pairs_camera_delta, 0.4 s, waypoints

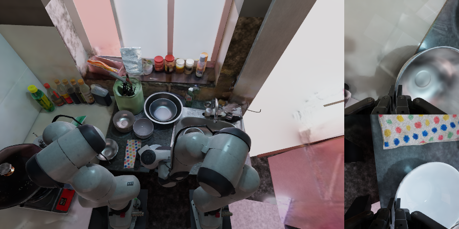R -113 312 1174, -2 33 94, 12 -94 33, 6. L -487 256 1209, 16 44 88, 85 -51 11, 7. Camera 1225, 3 -54 -84

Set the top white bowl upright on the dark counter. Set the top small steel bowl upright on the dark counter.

R: position x=+2 y=-1 z=-1 rotation rx=+0.5 ry=+0.5 rz=+0.1 grip=+40 | L: position x=+2 y=-1 z=-3 rotation rx=+0.2 ry=+0.3 rz=-0.3 grip=+40
